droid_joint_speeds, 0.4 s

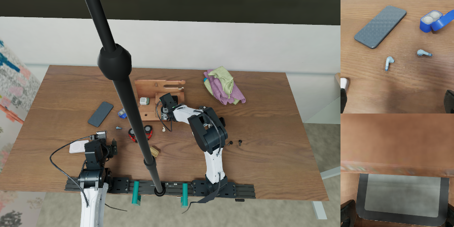R joints 34 115 68 -15 15 24, 404 -44 32, 51 2 -86, 8 -100 3, 78. L joints 5 1 10 -43 -6 2, 185 285 110, 81 18 -55, 15 -98 -9, 91. Camera -152 -36 1001, 49 0 -87, 3 -100 1

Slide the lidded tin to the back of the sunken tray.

[0.15, -0.41, -0.54, 0.44, 0.20, 0.06, 0.29, 0.00, 0.00, 0.00, 0.00, 0.00, 0.00, 0.00]
